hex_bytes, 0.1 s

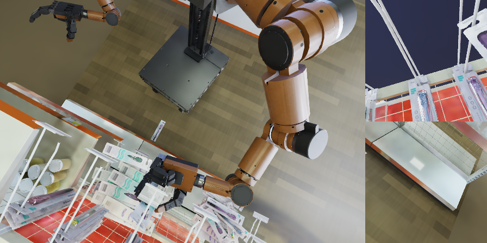R -716 885 694, -32 71 -63, 87 -5 -50, 150, tips -94 -46 167, -185 -207 114, -161 -231 111, -37 -90 44, -19 -109 35. L -106 596 -171, -41 -47 -79, -71 -38 59, 33, tips -93 75 148, -108 127 141, -66 124 146, -37 91 42, -19 109 35. Base. Head 24 29. Camera 1605, 0 98 18, 100 0 0

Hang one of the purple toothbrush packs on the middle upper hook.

8008008008008008000008008008008008008008008008008008008008008008007F87FD80B800800800CA7800800800800800800800800800800800800800800800800800800800800
